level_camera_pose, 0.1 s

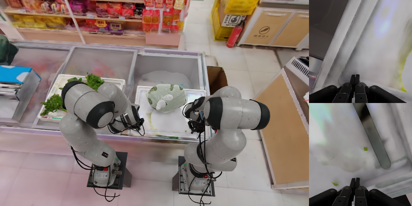R 307 1178 438, -17 96 -23, 85 3 -53, 5. L -100 1180 468, 25 96 -11, 90 -19 39, 5. Camera 1226, 1 86 50, 100 -2 0
R577794359483596477585503447005 L475795367525596489590481539005

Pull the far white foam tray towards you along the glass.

R577794360483596477585503447005
